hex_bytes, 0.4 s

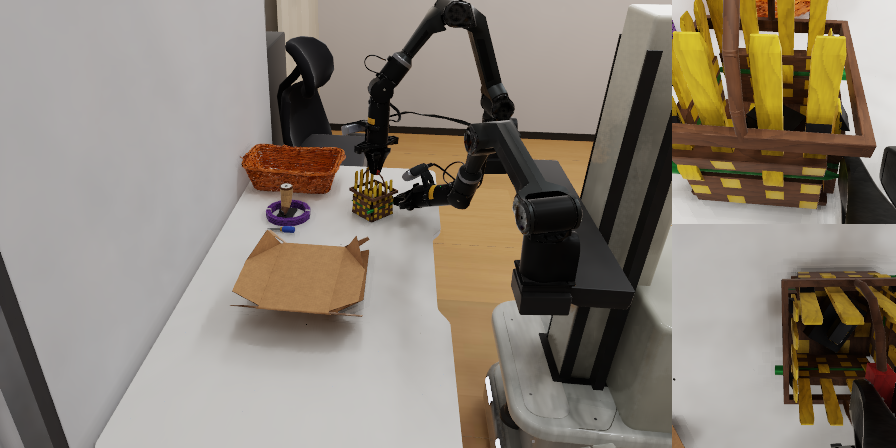R 108 619 1408, -3 100 -3, 77 4 63, 10. L 178 716 1413, -67 40 63, 69 2 72, 16. Camera 758, 0 49 87, 100 0 0

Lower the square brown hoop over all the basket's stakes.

7F78098007EE8167FFFFF7B45266517F37F8847D59
